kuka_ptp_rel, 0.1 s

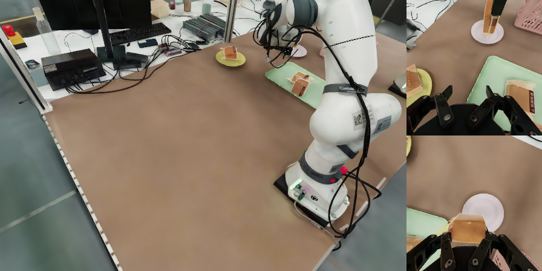R joints 6 36 24 -93 -21 126 18, 621 -238 124, 1 -5 -100, 33 -94 5, 72. L joints -17 41 -25 -102 15 164 17, 576 24 107, 21 -40 -89, -88 -47 0, 88. Camera -61 1135 766, 47 -46 -76, -63 -77 8

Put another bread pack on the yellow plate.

R: PTP_REL {A1 -0.57, A2 0.77, A3 -0.42, A4 0.54, A5 -0.08, A6 0.28, A7 -1.04}
R: GRIP(71.4)
L: PTP_REL {A1 -0.52, A2 -0.68, A3 -0.39, A4 -0.93, A5 0.21, A6 -0.59, A7 -0.16}
L: GRIP(87.3)
